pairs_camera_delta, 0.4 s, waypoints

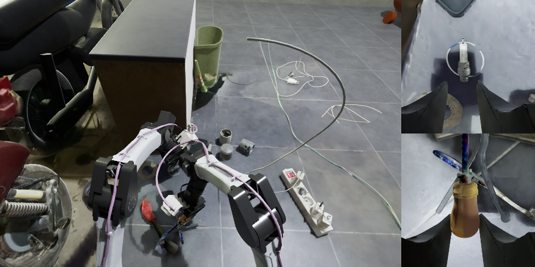R -44 293 764, -36 88 30, -74 -47 48, 31. L -117 114 897, 32 41 86, 51 69 -51, 34. Camera 821, 3 -68 -74

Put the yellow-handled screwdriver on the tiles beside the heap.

R: position x=-5 y=-19 z=-10 rotation rx=+2.5 ry=-1.3 rz=+1.3 grip=-31
